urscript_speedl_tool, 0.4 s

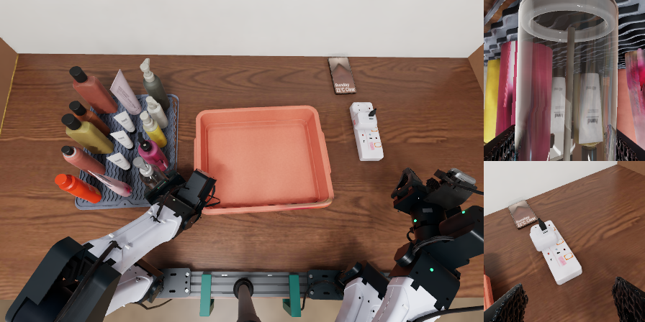R 405 559 176, 29 38 88, 92 14 -36, 58. L -228 717 214, -63 52 58, -68 -1 -73, 55. Camera 802, 1 93 36, 100 -2 0

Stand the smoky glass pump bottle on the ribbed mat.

speedl(in_tool([0.000, 0.000, 0.000, 0.00, 0.00, 0.00]), a=5) # right
rq_move(95) # right
speedl(in_tool([0.000, 0.002, 0.000, 0.00, -0.01, 0.01]), a=5) # left
rq_move(16) # left
